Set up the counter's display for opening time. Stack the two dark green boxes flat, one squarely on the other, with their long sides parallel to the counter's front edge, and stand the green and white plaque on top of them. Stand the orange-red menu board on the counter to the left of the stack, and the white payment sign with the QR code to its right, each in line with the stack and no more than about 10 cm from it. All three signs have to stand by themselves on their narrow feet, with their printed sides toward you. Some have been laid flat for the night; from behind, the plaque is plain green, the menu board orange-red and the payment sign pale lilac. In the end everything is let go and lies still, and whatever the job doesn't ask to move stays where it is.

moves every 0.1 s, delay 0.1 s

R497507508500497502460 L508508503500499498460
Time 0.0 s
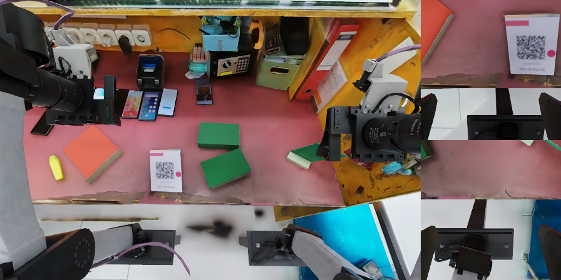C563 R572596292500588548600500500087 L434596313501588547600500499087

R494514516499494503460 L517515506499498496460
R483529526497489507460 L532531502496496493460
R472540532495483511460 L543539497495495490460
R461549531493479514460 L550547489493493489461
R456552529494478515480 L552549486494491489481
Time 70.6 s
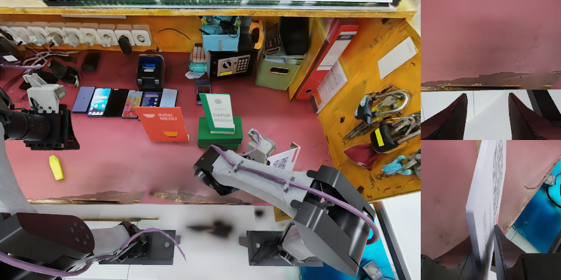C563 R547642291580549534556460427010 L404619308501591541600500498034

R521481516513529520491
R520482515514530519491
R519481516516531519491
R515482518515531520491
R511483521513530521491
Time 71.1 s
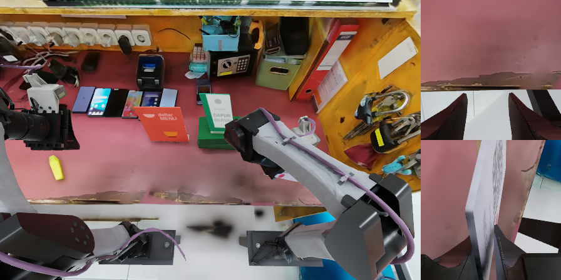C563 R558636295575566506525480405010 L404619308501591541600500498034

R501486530510527525491
R493489538508524528491
R483494551504517532491
R477499559502511536491
R473502567503503538491
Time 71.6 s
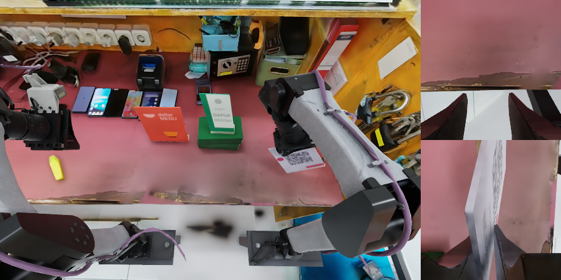C563 R559632308547588490492492401010 L404619308501591541600500498034

R471502570505497539491
R474503565506493536491
R478504560508491532491
R484509543508492524491
R488512530507494517491
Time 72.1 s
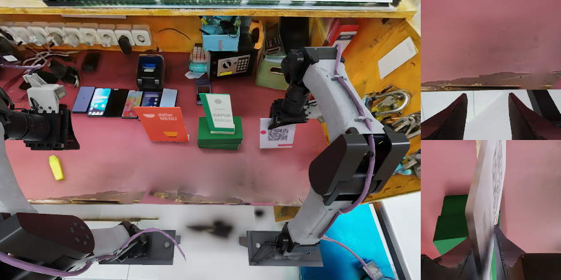C563 R553636332505600494494494400010 L404619308501591541600500498034

R492507516505496510491
R495504508502497505491
R498504505500499503491
R500504505
R501503506
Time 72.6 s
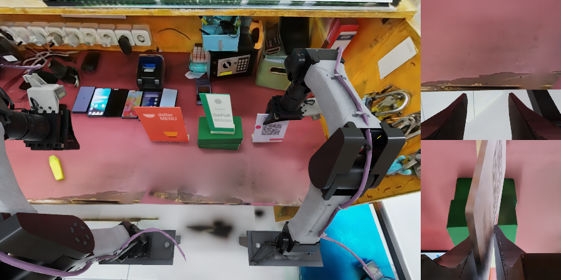C563 R550638337495600498499498400010 L404619308501591541600500498034

R501503506
R501502505
R501500505
R501498504
R501498504
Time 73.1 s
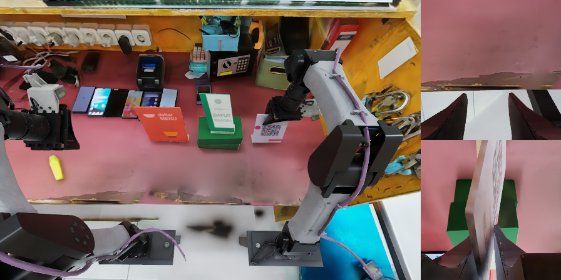C563 R550639337494600497499497400010 L404619308501591541600500498034

R500498503
R500498503
R500498502
R500498502
hold
hold
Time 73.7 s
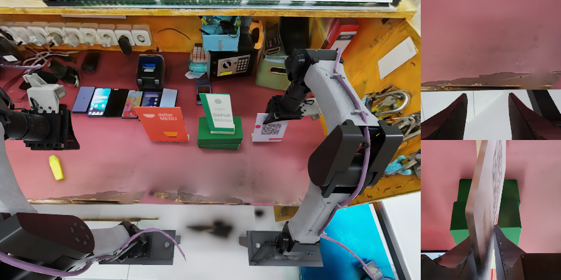C563 R550639338494600499499499400010 L404619308501591541600500498034

hold
hold
R500506500
R501512501
R501517501500500499491
R502522496497500499491
